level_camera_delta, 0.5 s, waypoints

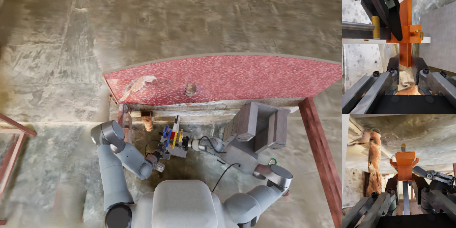R 13 1287 365, -84 50 22, -25 1 -97, 22. L -22 1309 377, 45 53 72, -14 84 -53, 18. Camera 1549, 0 91 40, 100 0 0

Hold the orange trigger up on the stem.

R500500500500500500554 L500500500500500500495
